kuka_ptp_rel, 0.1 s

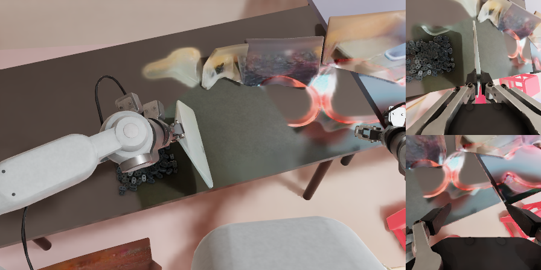R joints 12 7 -64 106 110 -20 36, 546 -444 131, 63 -13 -77, -20 -98 1, 100. L joints -38 -37 75 -116 -157 5 -51, 515 88 213, 45 -31 -84, 14 -90 41, 5. Camera -8 69 1098, 51 -4 -86, -7 -100 0

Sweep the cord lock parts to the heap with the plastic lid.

L: PTP_REL {A1 2.61, A2 1.00, A3 0.06, A4 -0.54, A5 1.14, A6 -2.01, A7 4.92}
L: GRIP(0.0)
